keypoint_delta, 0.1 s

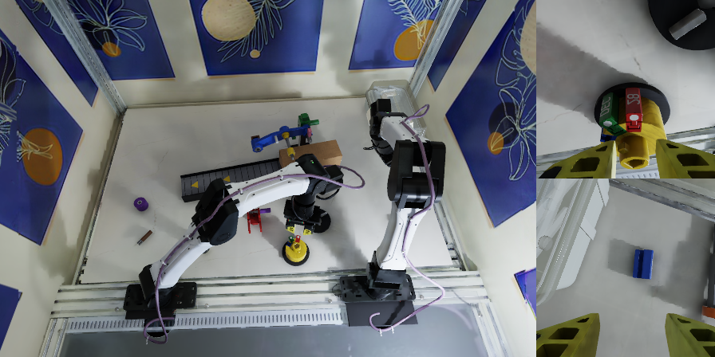R 383 859 618, 46 87 18, 38 0 -93, 41. L 64 865 358, -6 97 -25, 98 1 -21, 23. Camera 941, -3 85 53, 100 3 0

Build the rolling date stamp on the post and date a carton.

R494526498519489513524486487 L500500500495500501504500499
